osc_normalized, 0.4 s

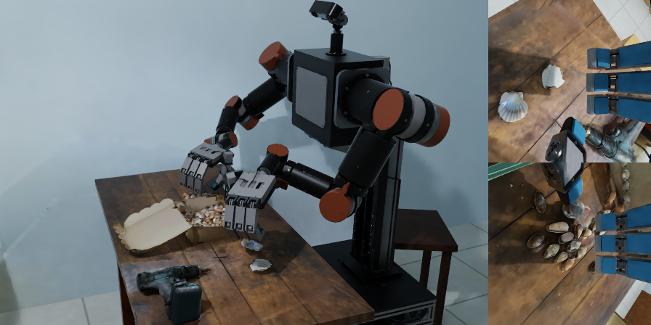R 416 -186 48, 16 -2 -99, -96 -23 -15, 35, tips -99 -64 137, -100 -112 136, -72 -126 131, -48 -145 129. L 480 343 138, -9 -8 -99, 21 97 -10, 14, tips -99 72 131, -88 97 123, -61 110 119, -34 123 112. Camera 948 1675 859, -32 -88 -34, -94 34 0

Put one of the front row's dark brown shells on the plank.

[-0.001, 0.003, -0.151, -0.010, -0.011, -0.003, 0.49, 0.000, 0.000, 0.000, 0.000, 0.000, 0.000, 0.000, 0.000, 0.000, 0.000, 0.000, 0.000, 0.000, 0.000, 0.000, 0.000, 0.000, 0.000, 0.78, 0.000, 0.000, 0.000, 0.000, 0.000, 0.000, 0.000, 0.000, 0.000, 0.000, 0.000, 0.000]
